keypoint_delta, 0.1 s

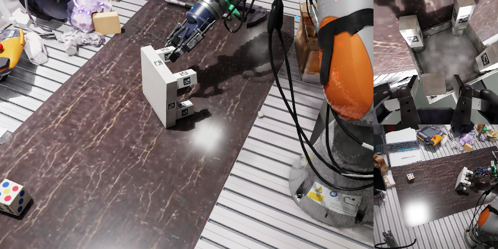R -72 627 784, -67 47 -58, 42 -41 -81, 62. Camera 756, -2 76 65, 100 3 0

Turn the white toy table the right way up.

R475469500541547509547549500
